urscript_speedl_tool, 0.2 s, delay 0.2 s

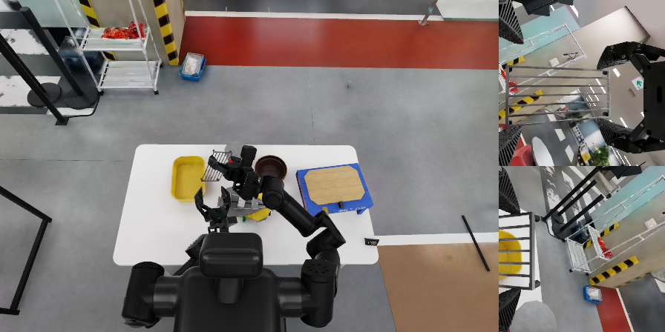R -99 1064 653, -48 43 76, 84 48 26, 87. L -139 1147 568, -18 -21 96, 83 49 26, 95. Camera 1374, 2 87 49, 100 -2 0

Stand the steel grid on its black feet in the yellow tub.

speedl(in_tool([-0.014, -0.025, 0.010, 0.01, 0.00, 0.01]), a=5) # right
rq_move(67) # right
speedl(in_tool([0.000, 0.000, 0.000, 0.00, 0.00, 0.00]), a=5) # left
rq_move(0) # left
